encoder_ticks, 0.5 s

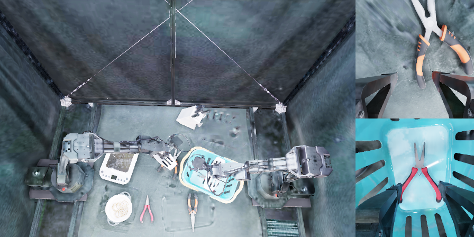R joints -2 -9 45 -6 45 28, 24 -182 57, 8 14 -99, 90 -43 1, 52. L joints 13 25 4 0 62 -34, 92 47 39, -1 2 -100, -69 -73 -1, 51. Camera -241 -26 1255, 43 0 -90, 3 -100 1
2026,1950,2558,1979,2555,2367,52,2194,2329,2099,2042,2750,1660,51

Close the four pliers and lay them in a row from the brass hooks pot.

2015,1970,2567,1972,2528,2389,52,2196,2340,2116,2044,2720,1661,52
